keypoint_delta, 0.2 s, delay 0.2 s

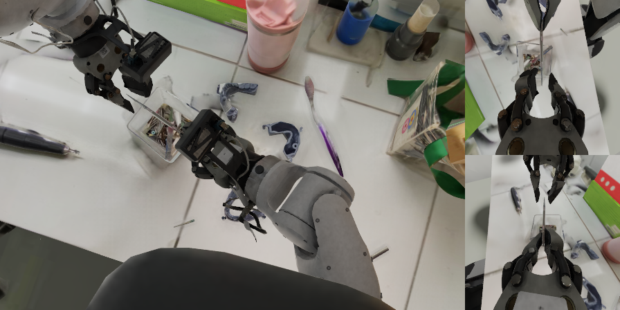R -73 883 204, -76 40 51, 58 5 82, 4. L -156 877 261, 42 76 -50, -57 -21 -80, 20. Camera 1004, 0 98 19, 100 0 0

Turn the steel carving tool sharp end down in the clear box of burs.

R502498503506507501500507494 L440475495517508518512505532
